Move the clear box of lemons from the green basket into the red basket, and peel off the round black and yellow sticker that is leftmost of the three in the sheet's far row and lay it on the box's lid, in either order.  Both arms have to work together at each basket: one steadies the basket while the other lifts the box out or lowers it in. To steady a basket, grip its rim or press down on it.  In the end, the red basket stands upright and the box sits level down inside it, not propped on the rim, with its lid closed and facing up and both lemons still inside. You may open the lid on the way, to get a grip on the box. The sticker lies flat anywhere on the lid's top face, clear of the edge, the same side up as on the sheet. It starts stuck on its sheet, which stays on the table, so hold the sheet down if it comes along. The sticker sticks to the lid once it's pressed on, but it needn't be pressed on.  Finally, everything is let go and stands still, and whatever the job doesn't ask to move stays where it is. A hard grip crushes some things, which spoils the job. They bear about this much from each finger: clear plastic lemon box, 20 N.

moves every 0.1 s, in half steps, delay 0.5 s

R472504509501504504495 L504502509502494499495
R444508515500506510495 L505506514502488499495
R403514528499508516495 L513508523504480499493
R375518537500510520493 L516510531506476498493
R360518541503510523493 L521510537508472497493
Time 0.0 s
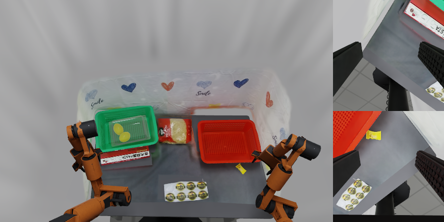C560 R619778331502600500570498428073e608758288 L418779334498600493577506564073e444753295

R360518541503512523493 L523510543510466497493e514496499
R360518541500512523493 L524512545510466497493e508500497
R359518539500512523493 L523514543509468496493
R357516540501512524493 L524512545509468496493
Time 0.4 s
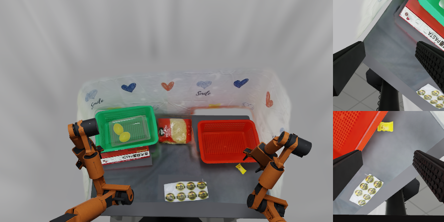C560 R605781336494600500564504423068e598757288 L421780338500600496569503572066e447752296

R359516542501512524493e457490483 L524512545508466497493e506500495
R360518541503512523493e472496483 L524512545508466497493e498506494
R365518540501510522493 L520514543510468497493
R361518538500512523493 L523512543510468497493
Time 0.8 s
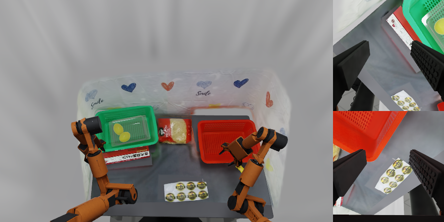C560 R576785345478598503554514417057e578753286 L426781348503600504549495587055e451750296

R360516541503514523493e474492485 L524512545508466497493e497508492
R360516541503512523493e497504492 L523514543508468497493e490512493
R366520539501512522500 L519514541509470498493
R371518538501512522500 L517512535509474498493
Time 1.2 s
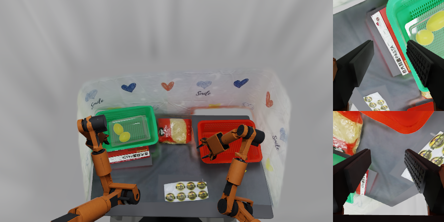C560 R548789355463593507542523412047e567750283 L432783358505599512525487596045e454749296

R374514536501510522500e504498509 L515510529506478498493e488510494
R411510528501508514500 L509510518504484499493e478512497
R443506518502506509500 L503510510503490500493
R470502507 L498508504500496500493
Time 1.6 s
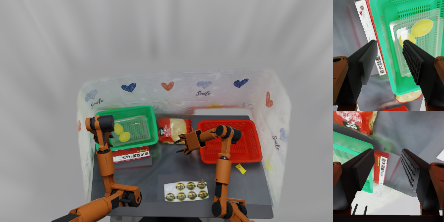C560 R518793364449585513527530409038e561748281 L437784368504598520500480598035e455750295

R492502499e512504506 L497506500498498501493e488504501
Re512506506 L496506498498498501493e489506498
L496506498498500501493
L495506496500500500494
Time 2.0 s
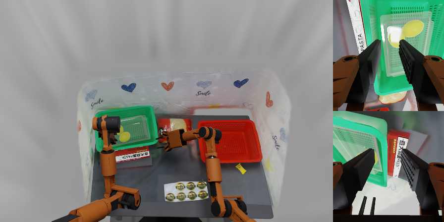C560 R496796371440578518516534407038e561747282 L441786374502597525485476596024e454751294

L495504496500500500495
L496504498498500501495
L498502501500500500495
hold
